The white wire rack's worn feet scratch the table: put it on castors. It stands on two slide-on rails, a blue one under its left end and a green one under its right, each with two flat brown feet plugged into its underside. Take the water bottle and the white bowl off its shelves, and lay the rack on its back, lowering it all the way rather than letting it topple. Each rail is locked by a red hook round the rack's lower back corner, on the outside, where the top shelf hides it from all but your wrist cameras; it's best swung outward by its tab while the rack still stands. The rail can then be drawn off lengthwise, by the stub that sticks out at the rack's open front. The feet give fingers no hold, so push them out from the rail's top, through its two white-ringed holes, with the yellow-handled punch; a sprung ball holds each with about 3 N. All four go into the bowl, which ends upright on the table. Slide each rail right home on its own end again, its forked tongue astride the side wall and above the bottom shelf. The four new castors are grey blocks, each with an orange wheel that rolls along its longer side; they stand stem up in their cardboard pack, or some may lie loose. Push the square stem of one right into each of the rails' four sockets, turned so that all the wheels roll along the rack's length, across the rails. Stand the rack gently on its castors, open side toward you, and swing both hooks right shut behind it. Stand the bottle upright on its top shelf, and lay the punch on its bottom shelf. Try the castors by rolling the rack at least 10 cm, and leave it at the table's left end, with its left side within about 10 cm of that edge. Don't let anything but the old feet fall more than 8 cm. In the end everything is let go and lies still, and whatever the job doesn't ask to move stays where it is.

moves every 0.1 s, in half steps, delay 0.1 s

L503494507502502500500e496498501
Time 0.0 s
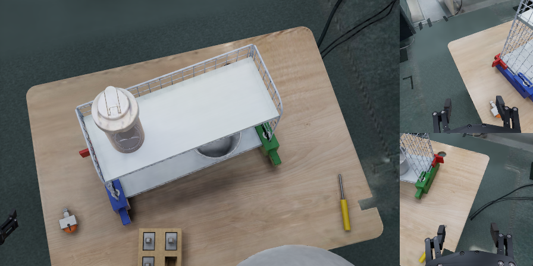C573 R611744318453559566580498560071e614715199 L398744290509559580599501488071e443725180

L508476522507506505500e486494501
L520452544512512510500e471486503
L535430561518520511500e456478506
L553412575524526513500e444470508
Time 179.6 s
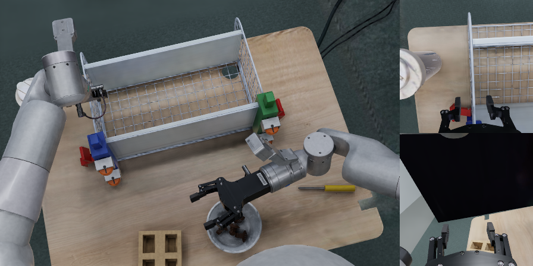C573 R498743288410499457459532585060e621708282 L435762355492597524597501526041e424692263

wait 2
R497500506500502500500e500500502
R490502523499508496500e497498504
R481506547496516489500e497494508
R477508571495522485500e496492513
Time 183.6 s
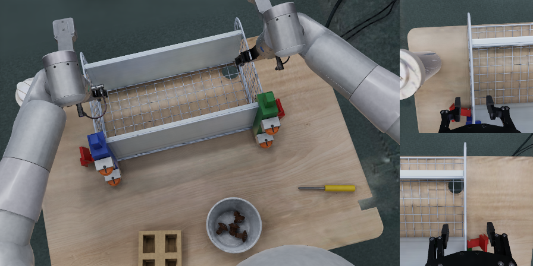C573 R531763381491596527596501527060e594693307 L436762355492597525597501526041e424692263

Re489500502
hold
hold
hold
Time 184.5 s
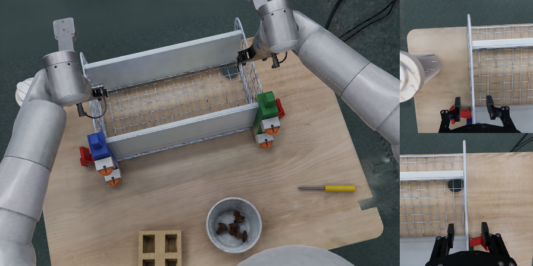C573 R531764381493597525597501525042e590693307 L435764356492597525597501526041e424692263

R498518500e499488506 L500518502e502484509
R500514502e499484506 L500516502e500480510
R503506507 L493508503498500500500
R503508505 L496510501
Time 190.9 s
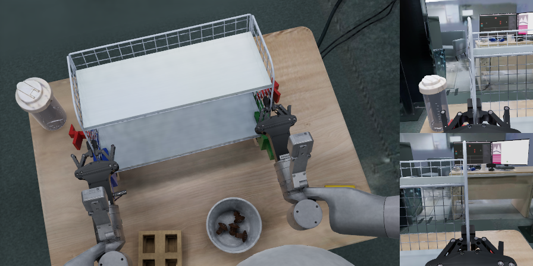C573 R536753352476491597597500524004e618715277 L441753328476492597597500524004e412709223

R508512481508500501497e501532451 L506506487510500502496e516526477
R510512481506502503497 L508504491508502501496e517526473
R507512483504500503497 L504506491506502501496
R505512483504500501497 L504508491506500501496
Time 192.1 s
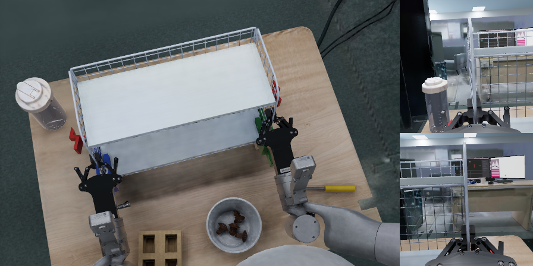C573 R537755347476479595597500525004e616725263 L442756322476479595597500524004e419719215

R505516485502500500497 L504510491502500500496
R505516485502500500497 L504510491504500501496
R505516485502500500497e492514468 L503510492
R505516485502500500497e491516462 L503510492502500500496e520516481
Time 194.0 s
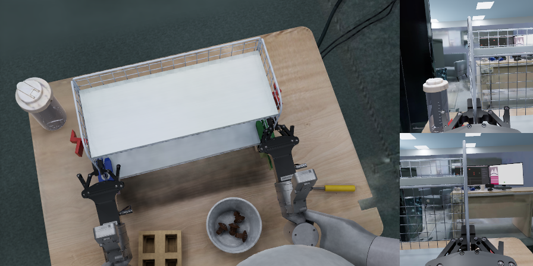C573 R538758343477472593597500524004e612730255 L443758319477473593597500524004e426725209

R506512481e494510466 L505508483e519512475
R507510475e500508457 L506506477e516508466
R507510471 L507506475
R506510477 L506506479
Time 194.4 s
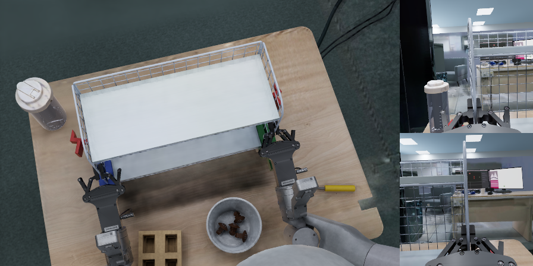C573 R539758340477468592597500524004e610732250 L444758316477469592597499524004e430727206

R506510481 L505506483
R503508486498500498531 L504506489498502500530
R502508490498500498531e499502482 L503506494498502500530e508504487
R501502496500500500522e499502486 L502502498500502502521e508504489
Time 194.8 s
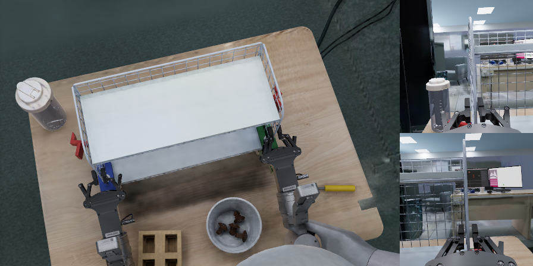C573 R540759338477469592597500524021e611732247 L444759314477469592597499524020e430727204

R501502496500500502505 L500500498500500500505
L504500499
L504500499
hold
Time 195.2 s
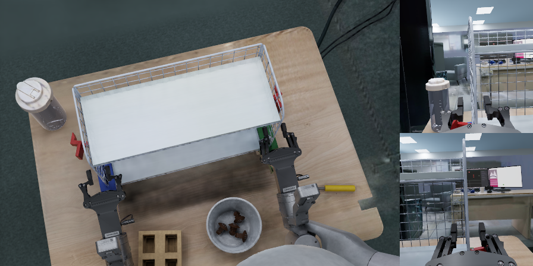C573 R540760337477469592597500524034e611732246 L444759314477469592597500524033e431727202

R504484476 L508484477
R510468455 L514470456
R516464446 L514466446
R518464446e532480445 L514464446e497478440
R512480468e518488459 L508478467e504488458
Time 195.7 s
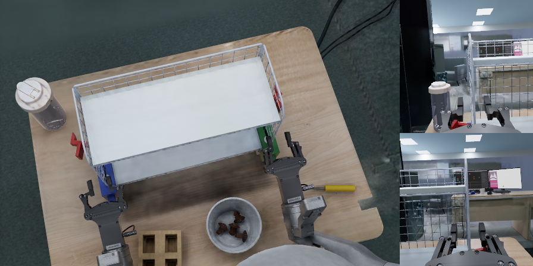C573 R541753329477468592597500524034e615730241 L447753306477469592597499524033e429724196

R508500487 L503496486
hold
hold
hold
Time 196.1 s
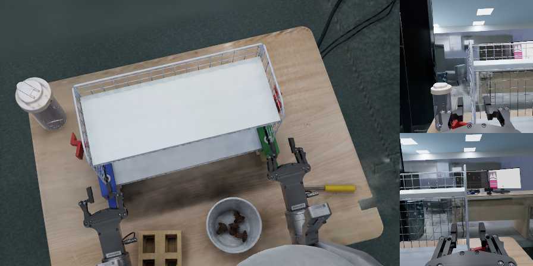C573 R542752326477469592597500524034e617728237 L447752303477470592597499524033e429723192

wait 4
R504502501496498497466 L494506499492504501467
R509504504492496497466 L490510500484508499467
R513506504493494495479 L486510499482512501478
R514506503493492495500 L488508498482512501500
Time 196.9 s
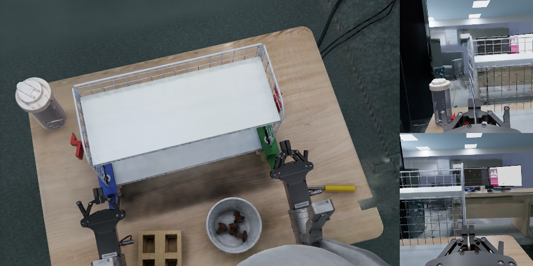C573 R544752327475472593597500526002e620726238 L446753303481477595598501520001e424718191

R512508502491492494500 L486508499482512501500
R509508504491494494500e524480500 L487508502482512499500
R509508504491494494500e522482502 L486508501482512499500
R513508504491494496500 L487508502482512501500
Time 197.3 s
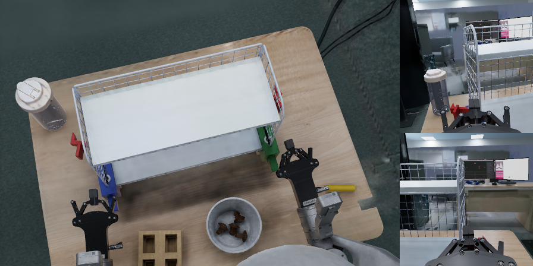C573 R546754328470479593595498530000e625722239 L443755303489490599599503511000e416709192

R511508506492492497500 L487508502482510501500
R509508506491492494500 L489508504482510501500
R509506508491494494500 L489508504484512501500
R507506507491494494500 L487508504484512499500
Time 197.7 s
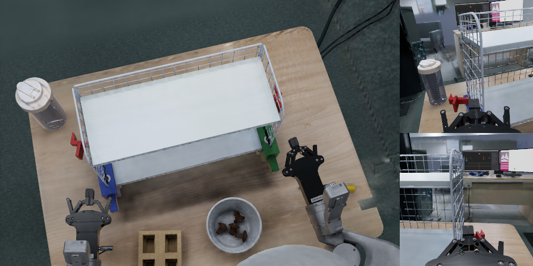C573 R549756330465487593594497535000e630718241 L441758303498504600600504502000e409700193

R508510512487490492500 L484512507476514500500
R509512516483486491500 L482516511469518500500
R508506512489490494500 L484504509482512501500
R506506511489490492500 L486504512484510501500
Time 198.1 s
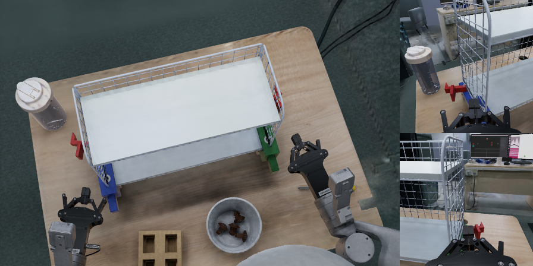C573 R551758333459498591591497541000e635711245 L438761304508522597600502491000e404689195

R503516515482486489500 L487514514474516499500
R506506513487490492500 L483504513484510501500
R503504515487488492500 L485502516487508502500
R501514518479484490500 L489514516478514498500
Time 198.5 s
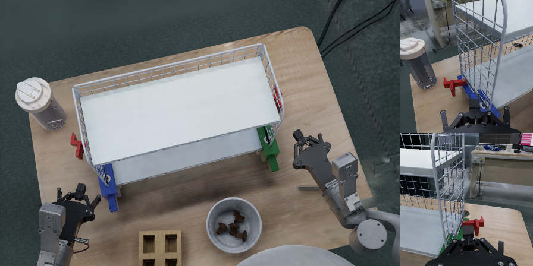C573 R552760335453508588588496547000e639705249 L436763306516534593599501483000e402683196

R503506519487488492500 L485504518486510501500
R500504520487488492500 L484502519487508502500
R498514522480486488500 L490512521480510498500
R502504523486488489500 L485504524486508499500
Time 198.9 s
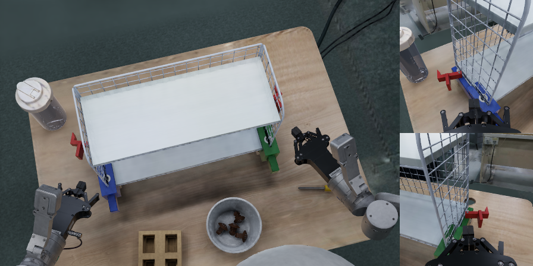C573 R551765338445526579582498557000e642698254 L435767308525549584596496473000e402681197

R498500520489490492500 L490500521490506500500
R497506518487490492500 L493506517490506500500
R496504520485490493500 L494504521490506500500
R496504520485490493500 L494506521490506498500
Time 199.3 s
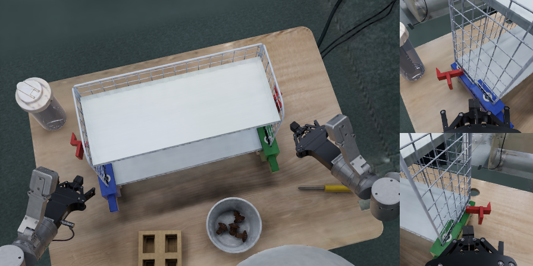C573 R551767341441538571577500564000e643694257 L433769311530557577595494468000e402683199

R496506522487488492500 L496502524490506498500
R498508524485488491500 L494504521490506500500
R498506524485490491500 L496504524492506501500
R497504526487490492500 L496506524492506501500
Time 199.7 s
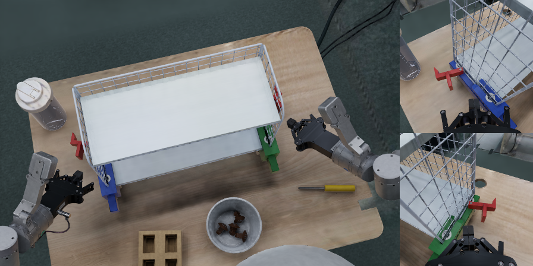C573 R550769344438550560571504570000e643693260 L432771314534563570593490464000e402686202

R494506523487490492500 L498504524492506499500
R494504523487492494500 L498502524492504499500
R492500519491494496500 L496500520494502499500
R494500519492494497500 L499500516496504499500
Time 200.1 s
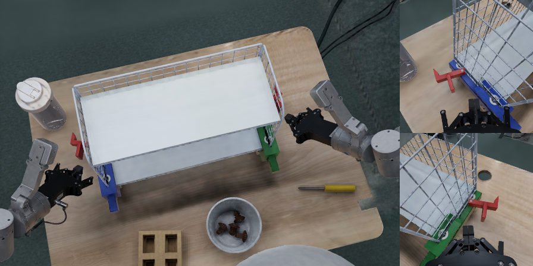C573 R549771347437559551567507574000e642694263 L432772317536567564591488461000e403690205

R493504515491492496500 L499502514496504501500
R495504517491494494500 L499504516496502499500
R496504513494496497500 L500502512496502499500
R494502511494496497500 L500502510496502499500
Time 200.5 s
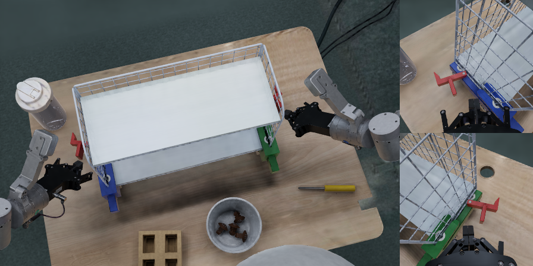C573 R548772350437565543563510577000e639696267 L432773320538570561590486459000e403693209

R495506507492496497500 L502502511496502499500
R492502511494496497500 L502504511
R494504509494496497500 L502502511498502500500
R494504509494496499500 L500502510496504499500
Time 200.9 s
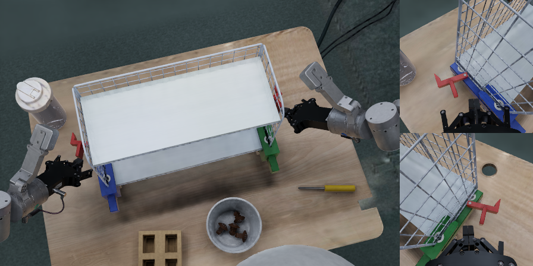C573 R548773351438568538561513578000e637698269 L432773322539571558590485459000e404694211

R496504509496496497500 L500502510
R495504507496496497500 L500502510498502500500
R495504507494496497500 L502504509
R494506509494496497500 L500502510498502500500
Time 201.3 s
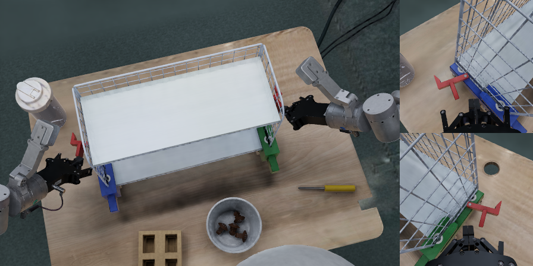C573 R547774352438571533559514579000e636699271 L432774323540573556589484457000e404695213

R494504509494496497500 L501502508496502499500
R495504507494496497500 L500502510
R494504509494496497500 L502502511498502500500
R495504507 L503502507
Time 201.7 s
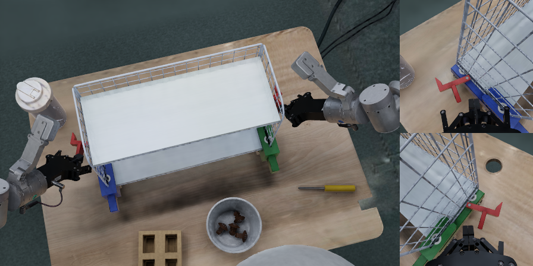C573 R547775354439574528557516580000e634700274 L431775325541574554588483456000e404696215

R495500505 L501500506
R498502500
hold
hold
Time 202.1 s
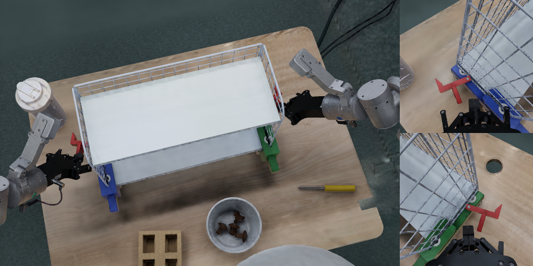C573 R546774355439574528557517581000e633700275 L431775325541574553588482456000e405697216

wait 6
R494510499500500502500 L505508505
R488520500499500504500 L511518508
R484524497497502506500 L514524511501500496500
R488520498 L510520510
R494522499 L505524505
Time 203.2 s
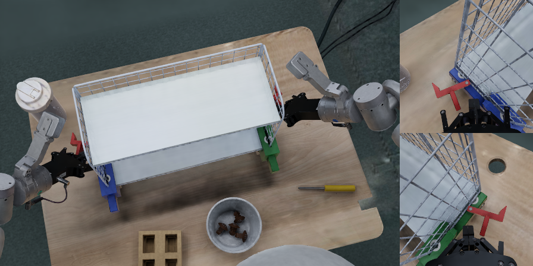C573 R544778354437573527557519580000e631703276 L434778327542573553588481456000e406699219

R498528500 L502526500
R498524498 L500522498
R503510507 L493512505
R509502518 L486504512
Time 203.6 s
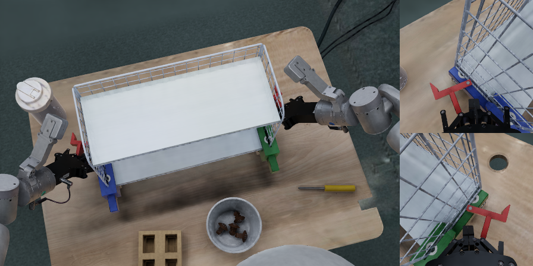C573 R543783354437573527557519580000e629705276 L434782328543573553588481456000e407702220

R507498530 L482498521
R500498533 L485498526
R498496522 L490498519
R498496522 L492498519
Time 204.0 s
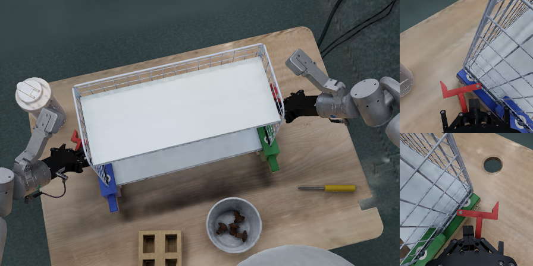C573 R544783359437573527557520580000e627705278 L431783331543573553588481456000e408703224

R497500526 L490500523
R496498520 L493500517
R494498519 L495500517
R496498524 L494500521
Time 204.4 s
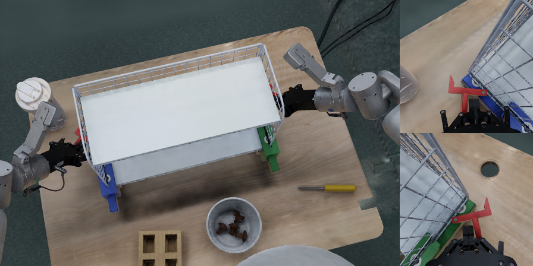C573 R543783362437573527556520580000e624706280 L430783335543573553587481456000e410704227

R495496526 L494498523
R498496524 L490498521
R498496522 L487498518
R497498516 L489498514
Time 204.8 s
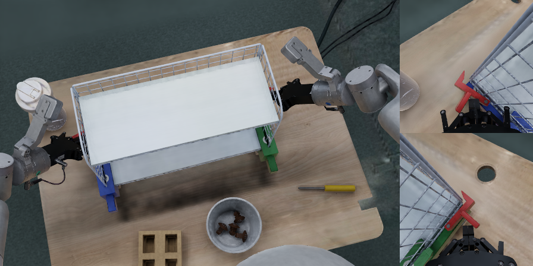C573 R542783366437573527557520580000e622707283 L430783338543573553587480455000e411704231

R497498508 L496498509
L501498506
R507484495 L495484495
R516470489 L491470484
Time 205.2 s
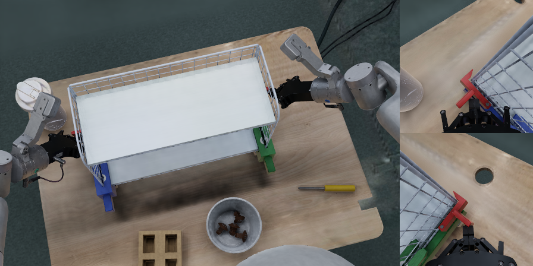C573 R542782367437573527557520580000e622706283 L429782339543573553588481456000e411704231

R536446482 L478446467
R549430475 L470430454
R535454486 L477452471
R517486497 L492486490
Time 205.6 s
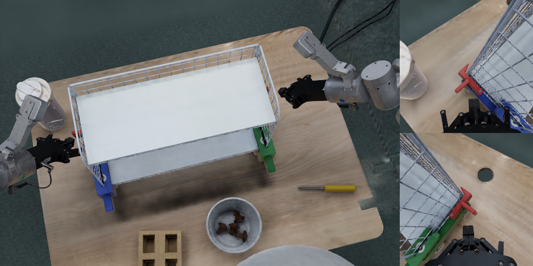C573 R548772363437573527557520580000e629702280 L425772333543573553588481456000e406699224

L505502497
hold
hold
hold
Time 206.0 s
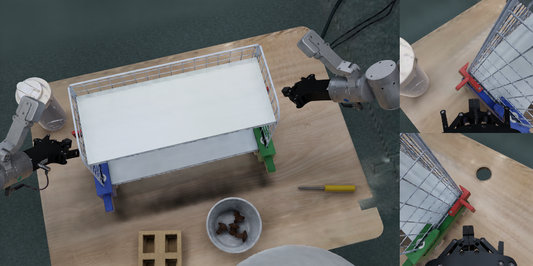C573 R549771363437573527557519580000e630700279 L425771333543573553588481456000e406698223

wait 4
L497498504502500500500e500500500
L497494516508498503500e500498502
L497490530513496506500e498496502
L496482542519492508500e497494504
L495474552525488509500e497492504
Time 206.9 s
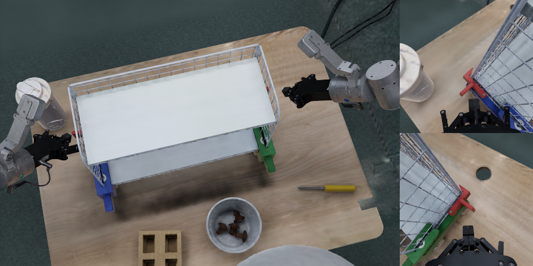C573 R549771363437573527557519580000e630700279 L424770337539570559589487457000e406697223

L494468556528486511500e497490504
L491460559529482509500e497490506
L487454559530478505500e497490506
L480448553531474506500e497488506
